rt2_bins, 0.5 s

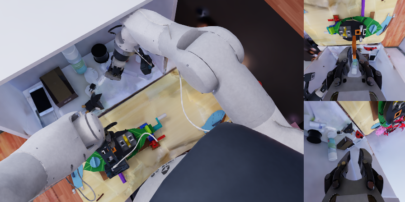R 519 -50 293, 0 47 -88, -77 57 31, 23. L 315 100 301, -2 -9 -100, 9 99 -9, 10. Camera 131 39 1150, 25 -17 -95, -57 -82 0

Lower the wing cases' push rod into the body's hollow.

0 104 131 95 126 134 127 207 124 133 107 147 123 133 255
